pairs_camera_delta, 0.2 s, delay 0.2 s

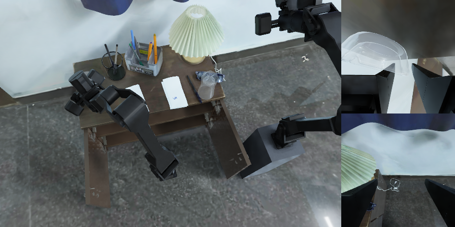R 342 -324 821, -19 -43 88, 97 -24 9, 86. L -375 -99 996, -59 -25 77, -53 84 -14, 30. Camera 900, 1 -41 -91

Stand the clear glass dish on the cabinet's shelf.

R: position x=+0 y=+0 z=+0 rotation rx=+0.1 ry=+0.0 rz=+0.0 | L: position x=+1 y=-1 z=+0 rotation rx=+0.1 ry=+0.0 rz=+0.1 grip=-30
